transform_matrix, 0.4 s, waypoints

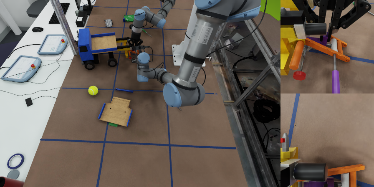R 474 -8 65, 16 4 -99, -96 -21 -17, 13. L 428 114 40, 14 -67 -73, -98 -22 1, 13. Camera 379 1118 998, 2 -57 -82, -100 -3 0
right matrix: 0.210 -0.964 0.161 0.474 -0.978 -0.207 0.038 -0.008 -0.003 -0.165 -0.986 0.065; gripper: 0.013
left matrix: 0.161 -0.976 0.144 0.428 -0.709 -0.216 -0.671 0.114 0.687 0.006 -0.727 0.040; gripper: 0.013

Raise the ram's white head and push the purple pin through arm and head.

right matrix: 0.210 -0.964 0.163 0.474 -0.978 -0.207 0.038 -0.008 -0.003 -0.167 -0.986 0.065; gripper: 0.000
left matrix: 0.166 -0.975 0.147 0.428 -0.716 -0.222 -0.662 0.102 0.678 0.005 -0.735 0.041; gripper: 0.000
